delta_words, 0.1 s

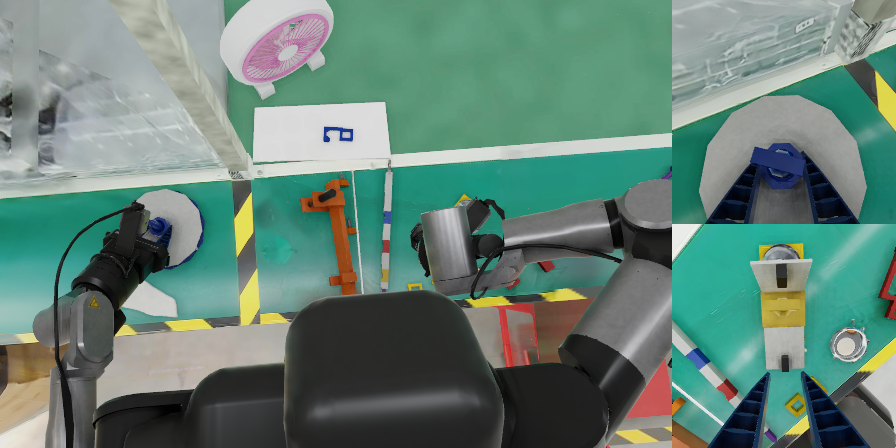R 192 1073 126, 11 98 13, 77 0 -63, 30. L -351 1113 182, 22 70 67, 95 0 -31, 36. Camera 1147, 0 99 17, 100 0 0

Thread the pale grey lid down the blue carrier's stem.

R right 0 close 1 L right 0 tipaway 0 open 13
